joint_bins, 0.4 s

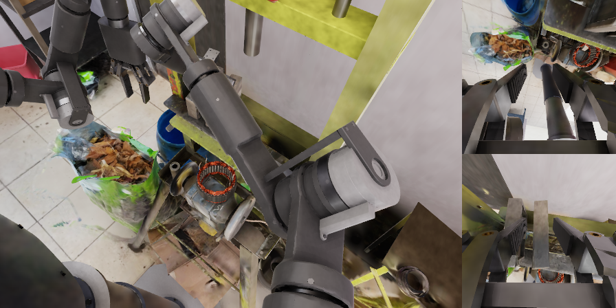R joints -13 111 26 -58 29 90 57, 598 105 1105, 61 9 -79, 15 -99 1, 44. L joints -137 -97 119 -105 -45 149 -79, 436 257 1092, -13 -4 -99, 27 -96 0, 43. Camera 181 -251 1654, 41 31 -86, 62 -79 0

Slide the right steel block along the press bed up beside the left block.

126 109 121 89 132 131 130 0 128 128 128 128 128 128 128 154
